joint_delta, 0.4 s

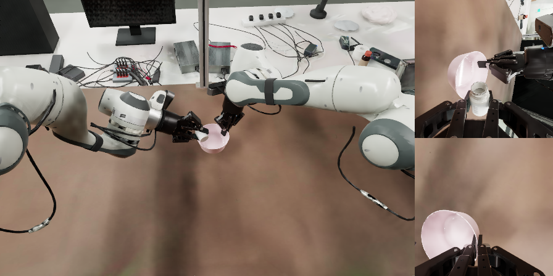R joints 29 52 9 -68 8 119 -1, 596 -49 99, -13 20 -97, 50 -83 -24, 4. L joints -13 33 -22 -107 -78 143 30, 543 37 156, 1 -85 -53, 9 -53 84, 34. Camera -123 69 954, 63 -5 -78, -7 -100 0

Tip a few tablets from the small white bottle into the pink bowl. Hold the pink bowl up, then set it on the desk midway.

R500500500500500501500496 L466513515521519520308466
